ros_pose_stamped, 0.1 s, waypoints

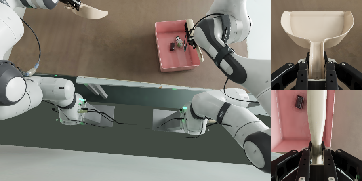R 300 -321 200, 4 -2 -100, 20 -98 3, 21. L 474 359 224, 29 -4 -96, -31 -95 -6, 29. Camera -163 -24 926, 25 1 -97, 8 -100 1
right_pose: {position: {x: 0.3000, y: -0.3214, z: 0.2002}, orientation: {x: 0.995, y: 0.098, z: 0.018, w: 0.011}}
right_gripper: {position: 0.0210}
left_pose: {position: {x: 0.4743, y: 0.3590, z: 0.2236}, orientation: {x: -0.976, y: 0.161, z: -0.150, w: 0.004}}
left_gripper: {position: 0.0288}

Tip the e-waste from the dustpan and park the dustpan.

right_pose: {position: {x: 0.3108, y: -0.2787, z: 0.1983}, orientation: {x: 0.996, y: 0.094, z: -0.002, w: 0.000}}
right_gripper: {position: 0.0003}
left_pose: {position: {x: 0.4766, y: 0.4017, z: 0.2117}, orientation: {x: -0.980, y: 0.107, z: -0.168, w: 0.002}}
left_gripper: {position: 0.0000}
